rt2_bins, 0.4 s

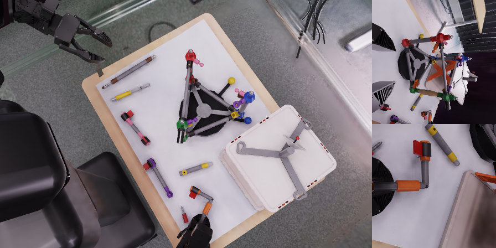R 285 -267 41, 53 35 -78, 51 -86 -4, 13. L 296 302 268, 55 -70 -45, -79 -62 0, 46. Camera 270 -193 1102, 13 21 -97, 85 -53 0

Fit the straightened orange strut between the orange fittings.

0 127 126 136 127 128 128 255 128 128 128 128 128 128 129
